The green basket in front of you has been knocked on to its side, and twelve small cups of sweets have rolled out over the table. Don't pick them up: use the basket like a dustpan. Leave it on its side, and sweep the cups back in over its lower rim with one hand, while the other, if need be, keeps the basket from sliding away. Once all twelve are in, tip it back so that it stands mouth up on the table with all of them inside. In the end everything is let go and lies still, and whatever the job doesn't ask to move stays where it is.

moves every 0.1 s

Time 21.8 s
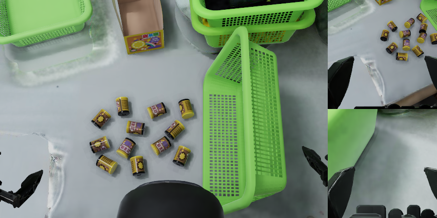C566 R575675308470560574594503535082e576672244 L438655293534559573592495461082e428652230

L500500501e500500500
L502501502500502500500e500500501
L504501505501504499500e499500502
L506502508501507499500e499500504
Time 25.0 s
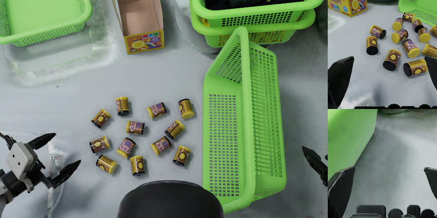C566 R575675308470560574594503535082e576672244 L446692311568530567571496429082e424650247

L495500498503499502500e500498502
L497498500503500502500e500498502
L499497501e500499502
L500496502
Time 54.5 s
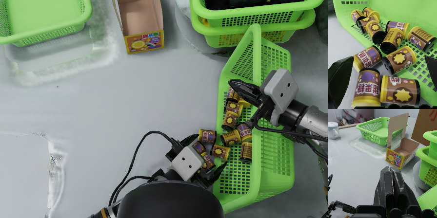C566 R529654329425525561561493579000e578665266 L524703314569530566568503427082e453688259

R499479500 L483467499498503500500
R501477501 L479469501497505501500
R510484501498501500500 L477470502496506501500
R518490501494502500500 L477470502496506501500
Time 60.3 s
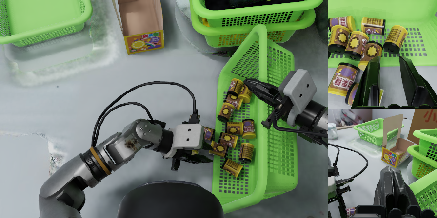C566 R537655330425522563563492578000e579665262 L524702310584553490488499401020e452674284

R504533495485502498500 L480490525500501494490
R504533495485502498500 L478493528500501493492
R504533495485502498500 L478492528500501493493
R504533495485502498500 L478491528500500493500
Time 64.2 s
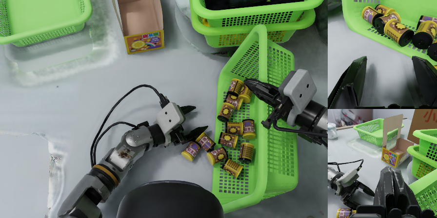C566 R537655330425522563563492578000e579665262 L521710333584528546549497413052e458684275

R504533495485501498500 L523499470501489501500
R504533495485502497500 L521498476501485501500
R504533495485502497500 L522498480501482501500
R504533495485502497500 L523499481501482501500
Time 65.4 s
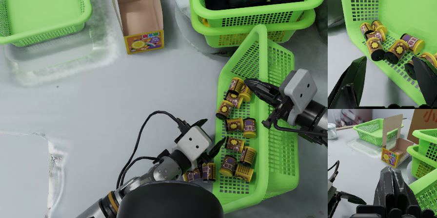C566 R537655330425522563563492577000e579665262 L526698324568529567567512427052e458688266

R503533495485501497500 L492476488509517508494
R503533495485501497500 L492477488509517508494
R503533495485502498500 L491477489510517508494
R503533495485502498500 L490478490510516509500
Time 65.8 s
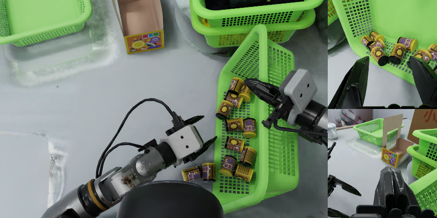C566 R537655330425522563563492578000e579664262 L522690322577530556549528418046e449681272

R503533495485502498500 L490478490510516508500
R503533495485501498500 L490477491509516508500
R503533495485501498500 L490479492509515508500e480476509
R503533495485501498500 L491480492509514507500
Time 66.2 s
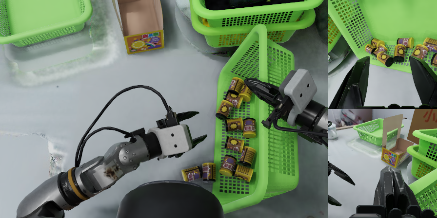C566 R537655330425522563563492578000e579665262 L518682320583533545530543415045e442674275

R503533495485502497500 L495489493505509504500
R503533495485502497500 L499495495502505501500
R503533495485502497500 L500498497
R503533495485501498500 L500500499
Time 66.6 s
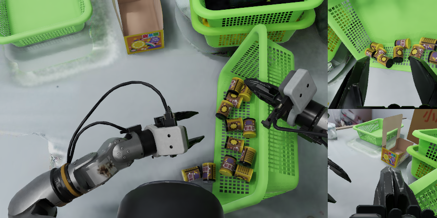C566 R537655330425522563563492577000e579665262 L517679319585534541523546414045e440671276

R503533495485501498500
R503533495485501498500
R503533495485501498500
R503533495485501498500
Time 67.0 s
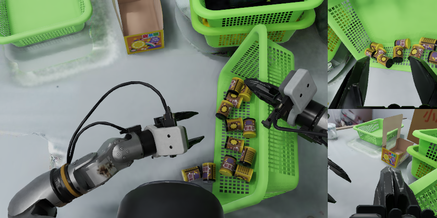C566 R537655330425522563563492578000e579665262 L517680319585533541523546414045e440671276

R503533495485501497500
R503533495485502497500
R503533495485502497500
R503533494485502497500 L494507495494500501492
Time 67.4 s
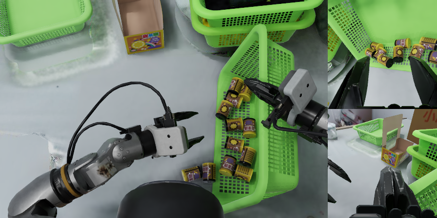C566 R537655330425522563563492577000e579665262 L517680319585534541523546414043e439671275

R503533494485501498500 L488515490489500501492
R503533494485501498500 L482522485484501501491
R503533494485501498500 L481524484482501501495
R503533494485501498500 L480524484481501501493
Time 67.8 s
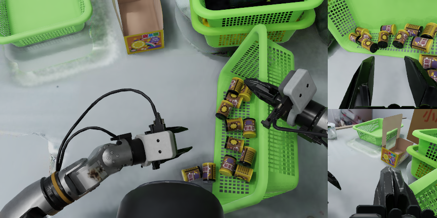C566 R537655330426522563563492577000e579665262 L511688313584543533522530407033e436670271

R503533494485501498500 L480525484480501501495
R503533494485501498500 L479525484480501500493
R503533494485501498500 L480526484480501500495
R503533494485501498500 L486528486484500500495
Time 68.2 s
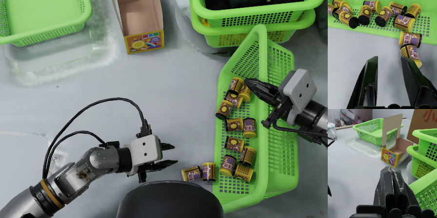C566 R537655330426522563563492577000e579665262 L504698308584550522521508402025e433669266

R503533494485501498500 L493530488488500500500
R503533494485501498500 L503531490493500501500
R503533494485501498500 L509531492497501501500
R503533494485501498500 L515522489499504501500
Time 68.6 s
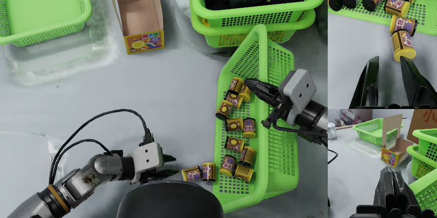C566 R537655330426522563563492577000e579665262 L506707304584551516519499402023e435673265

R503533494485501498500 L519515487499507501500
R503533494485501498500 L521507483500511501500
R503533494485501498500 L521505482499514502500
R503533494485501498500 L519504479499510502500
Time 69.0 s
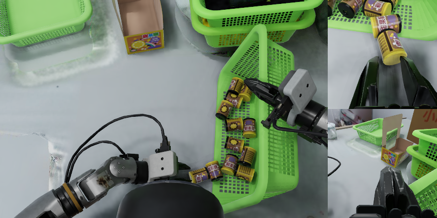C566 R537655330426522563563492577000e579665262 L514709299586551506507501400023e439676267

R503533494485501498500 L520504479499505502500
R503533494485501498500 L521502479499496501500
R503533494485501498500 L523501481499490500500
R503533494485501498500 L524501484498485500500
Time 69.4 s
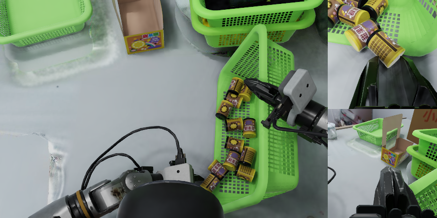C566 R537655330426522563563492577000e579665262 L521710293585551511513500401023e443680266

R503533494485501498500 L525501488499483501500
R503533494485501498500 L523501492499487502500
R503533494485501498500 L521502495500492502500
R503533494485501498500 L507494496500497502500
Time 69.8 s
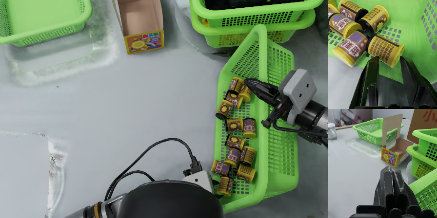C566 R537655330426522563563492577000e579665262 L530709292582552524528500404023e450685264

R503533494485501498500 L495485495
R503533494485501498500 L487476497503503501500
R503533494485501498500 L487470499506505499500
R503533494485501498500 L486469503511508499506
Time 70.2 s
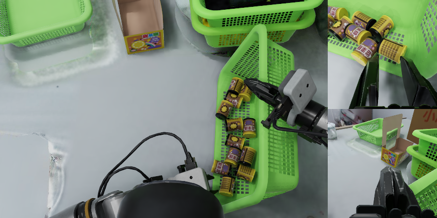C566 R537655330426522563563492577000e579665262 L525701294582551526526507404024e447683266

R503533494485501498500 L487469505514510498506
R503533494485501498500 L488468507516511498508
R503533494485501498500 L489468507516511497505
R503533494485501498500 L493478504511507498500
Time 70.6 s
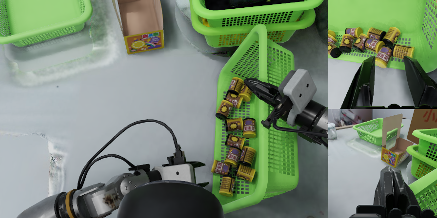C566 R537655330426522563563492577000e579665262 L520691297585546525516524404032e440676269

R503533494485501498500 L494481503509506498505e487483504
R503533494485501498500 L494482504509506498505e488482504
R503533494485501498500 L492483504509507499500
R503533494485501498500 L496488501506505498500
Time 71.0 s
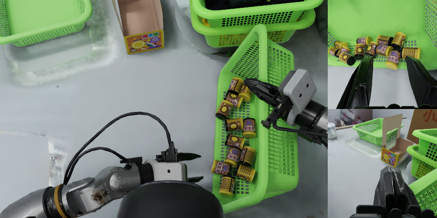C566 R537655330426522563563492577000e579665262 L517685299587542525509535407037e436670270

R503533494485501498500 L496490503505504499500
R503533494485501498500 L496492503504503499500
R503533494485501498500 L495493504504502500500
R503533494485501498500 L496494504504502500500
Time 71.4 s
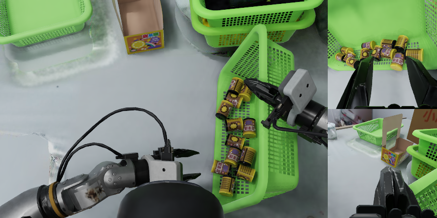C566 R537655330426522563563492577000e579665262 L516682299589539523506540409037e434668269

R503533494485501498500 L496495504504502500500
R503533494485501498500 L496495504504501500500
R503533494485501498500 L496495504503501500500
R503533494485501498500 L497496503502501500500
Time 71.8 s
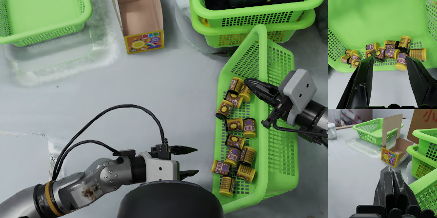C566 R537655330426522563563492577000e579665262 L515680300590538523505544410037e433667269

R503533494485501498500 L497498502
R503533494485501498500 L498500501
R503533494485501498500
R503533494485501498500 L499502501
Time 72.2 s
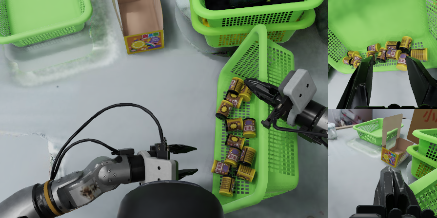C566 R537655330426522563563492577000e579665262 L515679301590537523504545411037e433666269

R503533494485501498500 L499502501
R503533494485501498500
R503533494485501498500
R503533494485501498500
R503525495485501498500 L503497501505502502500
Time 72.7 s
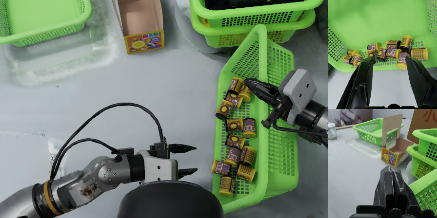C566 R537655330426522563563492577000e580664262 L515679301590538523504545411037e433666270

R503518495485501498500 L507493502510504504500
R503506495486501498500 L511489503515507505500
R503494495488501499500 L513488502517508505500
R506485494491501500500 L513488503517508506500
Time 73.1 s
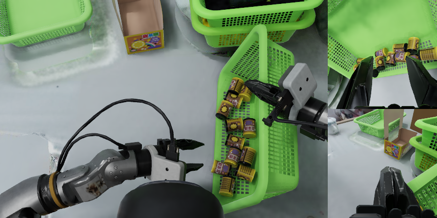C566 R537655329427533560563501577000e581661265 L518675302590538523495560420037e435665275

R509475494496501500500 L513488504518508506500
R512469492 L513488504518508506500
R513469490 L512488504518508506500
R514472489502500502514 L512488505518508506500
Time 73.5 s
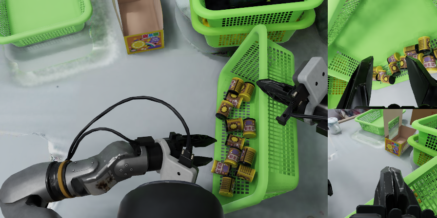C566 R541648326428536559564503577001e583655265 L523670303589540521482575436037e439662281

R514472490502500502512 L512488506518508506500
R514472490502500502524 L513488506518508505500
R514472489502500501516 L513487506518507505500
R514472489503500501524 L513486506519507505500
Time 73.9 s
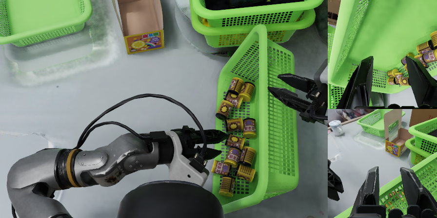C566 R546640322427536559564503577028e585649263 L528666304589541521471585456037e443659287

R515472489503500501517 L513485506519508506500
R515473489502500502524 L512484506519508506500
R515473489502500501517 L512482506518508505500
R515474489502501501523 L511479504518507505500
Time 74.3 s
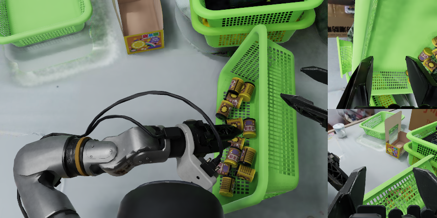C566 R551633318427535558563504577058e586644260 L532660305588543520461590479037e447653292

R515475490502501501515 L511476503519507505500
R512481493502501501516 L508479503515506504500
R509486497502501500510 L505484503511504503500
R506490499502501500506 L504488503507502501500
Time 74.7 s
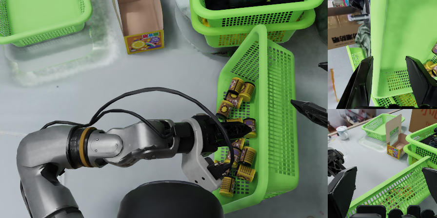C566 R554628315426535558563505578077e586640258 L535655305587544520455589497037e450648295

R505491499 L504488502507502500500
R504493499 L503488503506502500500
R504492499503501500500 L503488503506501500500
R503493500503501499500 L503490503505501500500
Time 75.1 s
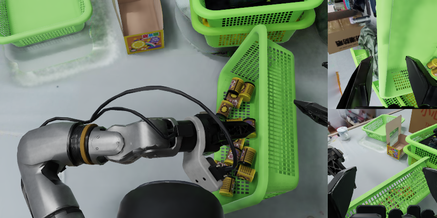C566 R554627315426534558563505578078e586639258 L535653304587545520454589503037e451646295

R504493500 L502492502503500499500
R505492499 L501494503
R504493500 L501494503
R503494500 L501494503
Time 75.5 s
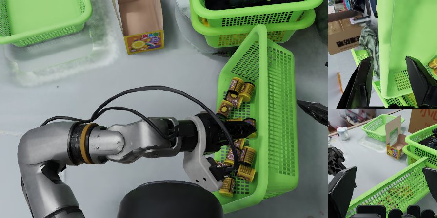C566 R555626314426535558563505578078e586638258 L536652304587544520454589504037e451646295

R502495501 L501494502
R502495501 L501495502
R502495501 L501497502
R502495501 L501498501
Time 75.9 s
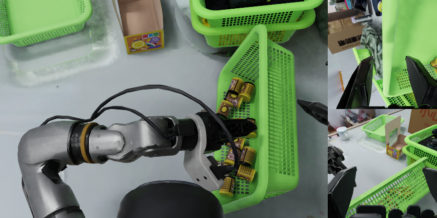C566 R555625314426535558563504577078e586638258 L536651305588543521455589505037e451645295

R502496500
R501497500
hold
hold
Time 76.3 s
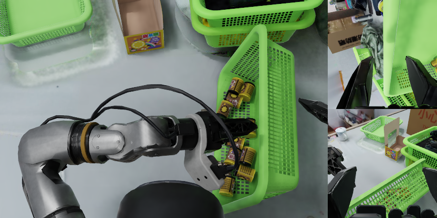C566 R556625315427534559564503577078e586638258 L536651305588543521455589505037e452645296

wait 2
L507504502
L514507503
L521512507
L524514509
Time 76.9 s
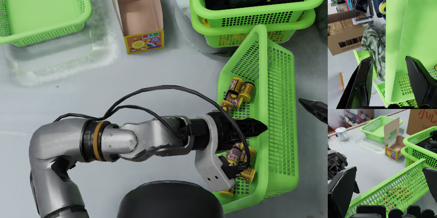C566 R556625315427534559564503577078e586638258 L542653305588543520455589506037e456646297

L522514510500499501491
L519512509500498501491
L512509508500498501478
L508505504501499500483
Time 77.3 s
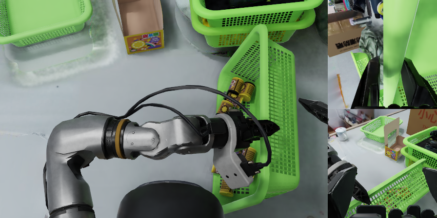C566 R556625315427534559564503577078e586638258 L548657307587544520454589505018e463647299

L503502504501499499479
L502499502501500499487
L501496501
L501495500
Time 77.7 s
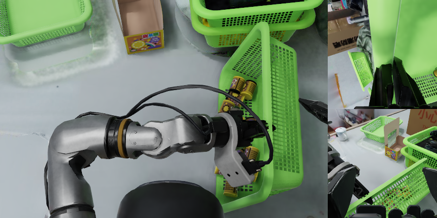C566 R556624315427534559564503577078e586638258 L548659308587545521453588504003e463648299

L501495499
L501495500
L500494499501500501498
L498493498502500504498
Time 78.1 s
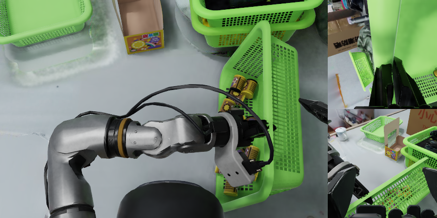C566 R556624315427534559564503577078e586638258 L548658308586546522452588505003e463647299

L496496497501500509498
L495499496501500513498
L493502496501500516498
L492504496501500518498
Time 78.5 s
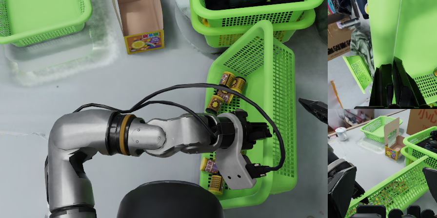C566 R556624315427534559564503577078e586638258 L547657306578558522439579509003e466640300

L490508497501499519498
L490511497501499520498
L489515498501499521498
L489517499501499521498
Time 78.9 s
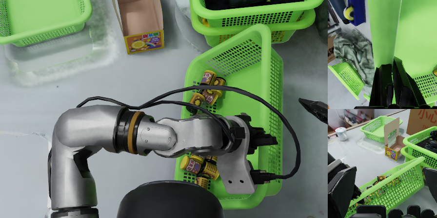C566 R556624315427534559564503577078e586638258 L544659304564573524423563512003e470634299

L489519499501498521498
L488521499501498521498
L488523501502498521498
L487525502502498521498
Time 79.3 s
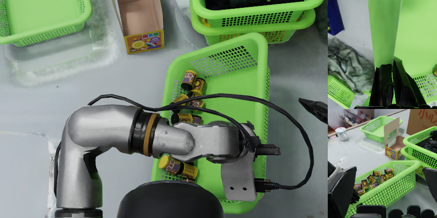C566 R556624315427534559564503577078e586638258 L542666303545585526411543514003e475631299

L487527501502498522498
L486528502502497522498
L485530503502497522498
L485531503503497522498e520493494
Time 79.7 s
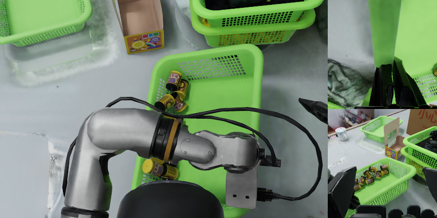C566 R556624315427534559564503577078e586638258 L540675302525593528403521515003e482630297

L485532504503497522498e522493492
L484533504503497523498
L483534505502496522498
L482533505503497522498
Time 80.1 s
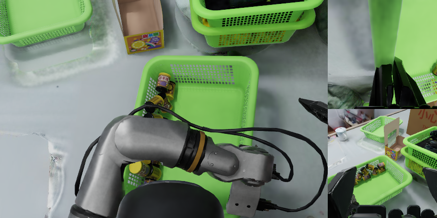C566 R556624315427534559564503577078e586638258 L537686300503595531401498517003e491630294

L482530507504496523498
L482528507504496523498e527507486
L482520508505496523498e526503483
L480514509505496523498
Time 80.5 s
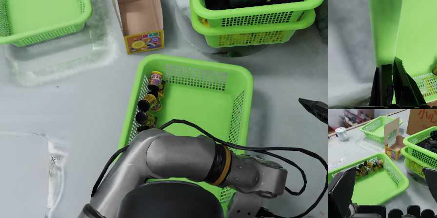C566 R556624315427534559564503577078e586638258 L535695299482592535405474518003e501633289

L481510509504496521498
L481506510504495519498
L483504509504496517498e514506487
L484503509504496515498e513504486
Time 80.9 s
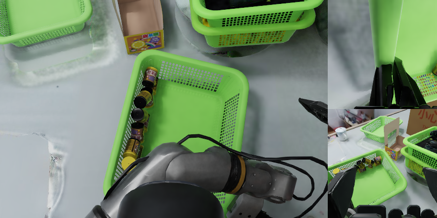C566 R556624315427534559564503577078e586638258 L532698299466586537411458517003e506636285

L485501509504496513498
L487501509503495510498
L488498509503496505498
L490497509503497501498
